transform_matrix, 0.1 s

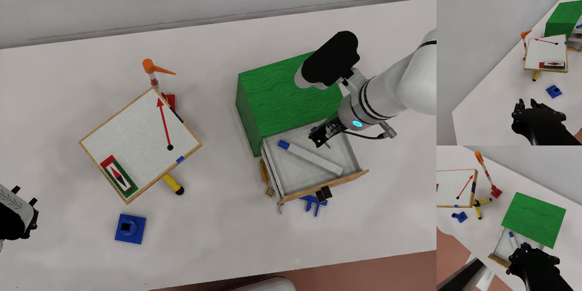R 353 -212 178, 11 14 -98, 48 -87 -7, 10. L 341 294 231, 52 -8 -85, -70 -62 -36, 25. Camera 171 13 935, 25 -6 -97, -23 -97 0
right matrix: 0.870 0.480 0.112 0.353 0.464 -0.874 0.141 -0.212 0.165 -0.071 -0.984 0.178; gripper: 0.010
left matrix: 0.499 -0.696 0.516 0.341 -0.782 -0.619 -0.079 0.294 0.374 -0.364 -0.853 0.231; gripper: 0.025

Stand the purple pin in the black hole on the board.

right matrix: 0.826 0.522 0.214 0.351 0.467 -0.845 0.259 -0.191 0.316 -0.114 -0.942 0.190; gripper: 0.000
left matrix: 0.499 -0.696 0.516 0.341 -0.781 -0.619 -0.079 0.294 0.374 -0.364 -0.853 0.231
